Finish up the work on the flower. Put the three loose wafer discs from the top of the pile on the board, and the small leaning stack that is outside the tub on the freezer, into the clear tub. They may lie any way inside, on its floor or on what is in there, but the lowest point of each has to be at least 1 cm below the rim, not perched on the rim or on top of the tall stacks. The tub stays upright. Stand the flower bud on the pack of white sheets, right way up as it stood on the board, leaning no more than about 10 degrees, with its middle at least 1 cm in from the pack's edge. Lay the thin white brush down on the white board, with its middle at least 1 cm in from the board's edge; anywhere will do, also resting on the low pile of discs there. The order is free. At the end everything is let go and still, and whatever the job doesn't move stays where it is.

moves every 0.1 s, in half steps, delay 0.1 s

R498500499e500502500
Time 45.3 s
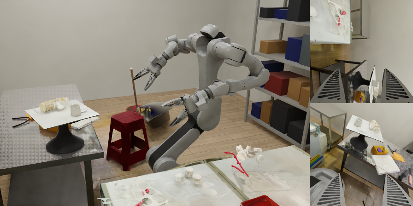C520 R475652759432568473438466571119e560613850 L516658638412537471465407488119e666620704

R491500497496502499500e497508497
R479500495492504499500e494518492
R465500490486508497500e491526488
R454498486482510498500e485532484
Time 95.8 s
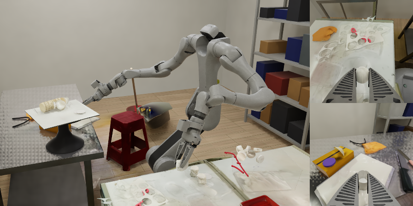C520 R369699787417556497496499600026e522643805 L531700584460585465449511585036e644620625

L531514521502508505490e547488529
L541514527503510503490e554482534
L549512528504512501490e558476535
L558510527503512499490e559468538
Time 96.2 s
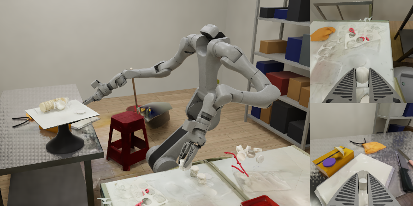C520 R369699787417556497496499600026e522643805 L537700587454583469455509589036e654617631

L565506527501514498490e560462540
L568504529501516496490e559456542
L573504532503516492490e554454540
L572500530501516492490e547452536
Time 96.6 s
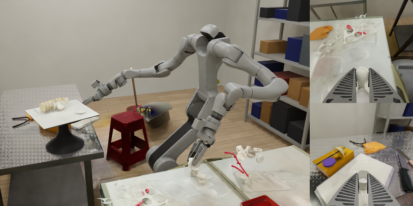C520 R369699787417556497496499600026e522643805 L549700591453584473465510593036e664609638

L568498529501514492490e541454534
L561500526501512490490e531458526
L548500519501510492490e521468518
L529500513500506494490e513480511
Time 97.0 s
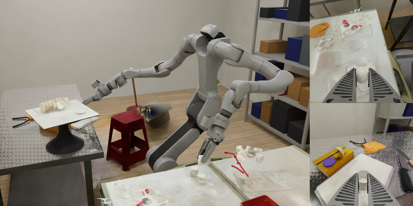C520 R369699787417556497496499600026e522643805 L561699595455586477474512596036e671602643

L514502509e505492504
L504502506
L501502503
hold
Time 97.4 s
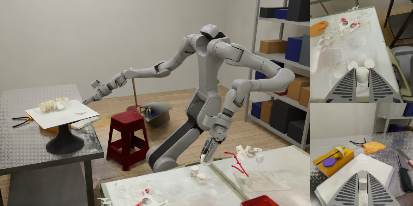C520 R369699787417556497496499600026e522643805 L562699596456587477475513596036e671601643

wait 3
L499524502e494506494
L500574500504498495490e479524476
L505612493504498489490e463538461
L501592490500500489490e466534465
L496538488e483516483
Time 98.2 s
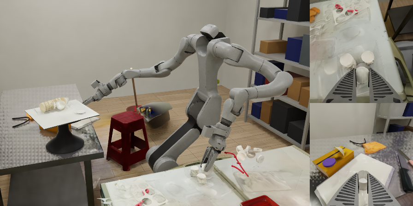C520 R369699787417556497496499600026e522643805 L564717597463590480475511596036e668605640

L493504489
L496500494
L497500497
L497500497
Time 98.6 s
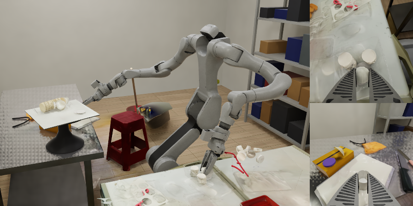C520 R369699787417556497496499600026e522643805 L563718596463590479475512596036e666606638

L499500496
hold
hold
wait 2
L500500500500500500516
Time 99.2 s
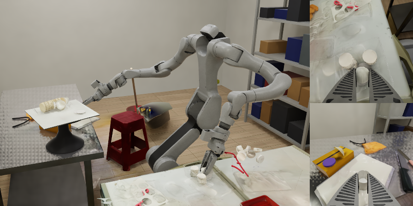C520 R369699787417556497496499600026e522643805 L563718596462590478475512596036e666606638

L500500500500500500516
L500500500500500500513
hold
hold
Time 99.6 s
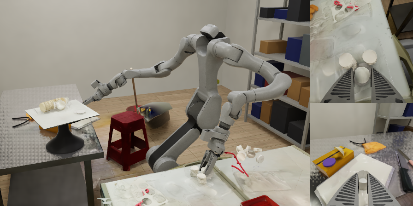C520 R369699787417556497496499600026e522643805 L563718596462590478475512596051e667606639

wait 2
L500462500499500504500
L498424499500500506500
L500412511502502507500
L500416517502502507500
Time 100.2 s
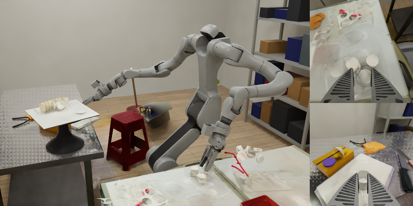C520 R369699787417556497496499600026e522643805 L562705593459588476475514596051e669603641

L503454516e517468512
L503490516e506478500
L501500509
L499500508
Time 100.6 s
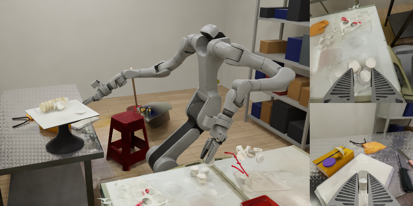C520 R369699787417556497496499600026e522643805 L563699594457587477475513596051e672599642

L497500508
L497500508
L499500504
hold
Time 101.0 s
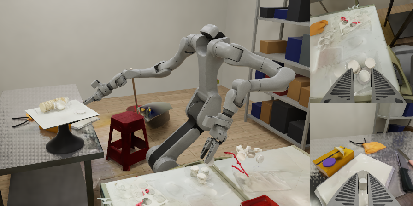C520 R369699787417556497496499600026e522644804 L563699595457588477475513596051e672598642

hold
R492494506499504502500e498502493
R474474520497512508500e490504475
R451448542495524513500e481504451
R443436558492536516500e473502427
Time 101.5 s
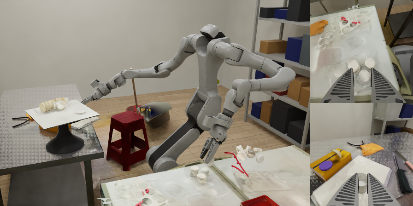C520 R365694792415552504505500600026e520644799 L563699595457588478475512596051e672598642

R449442565488544515500e467498408
R466464564485548512500e464490392
R491494550483550505500e464480379
R519530519482550496500e467468372
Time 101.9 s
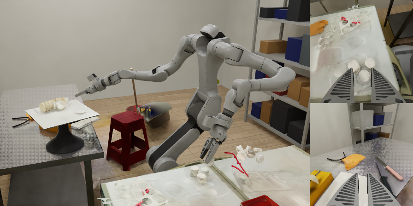C520 R358686810417546531538507592026e514642780 L563699595457588478475512596051e672598642

R542560477482546490500e472458371
R561580435483538483500e479448374
R574590395483530477500e486442383
R579584362485520476500e493438395
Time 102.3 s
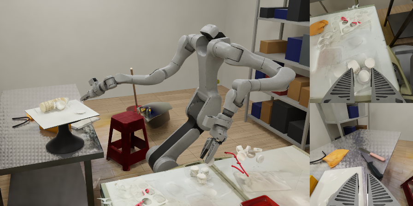C520 R371701805436559549565509575026e510634758 L563699595457588478475512596051e672598642

R576566353489512477500e501442409
R568550356490506480500e505448427
R551530380495502485500e504458446
R529514423497500490500e503474467
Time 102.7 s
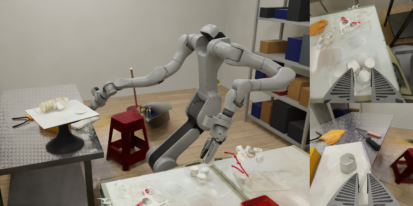C520 R385712781448569550571502571026e510625744 L563699595457588478475512596051e672598642

R511504464e500488487
R503498492
hold
hold
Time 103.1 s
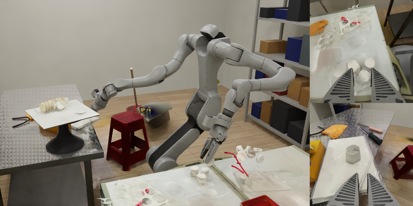C520 R386712777449571549571501571026e510622741 L563699595457588478475512596051e672598642

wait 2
R499512502e496500505
R495534507e483496517
R493546514e474494525
R493536514e479494522
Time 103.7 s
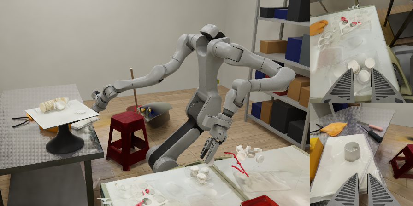C520 R386718778450571549571501571026e508622743 L563699595457588478475512596051e672598642

R495514509e490498509
R492506504e494498504
R492502504
hold
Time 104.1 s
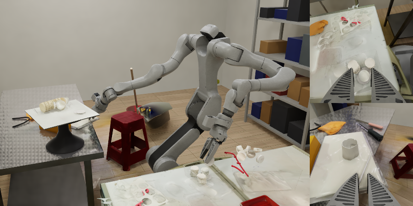C520 R386720779450571550571501570026e506621745 L563699595457588478475512596051e672598642

hold
hold
R499502497500498500495e507508498
R499502497500498500495e507508498
R501502503500498500495
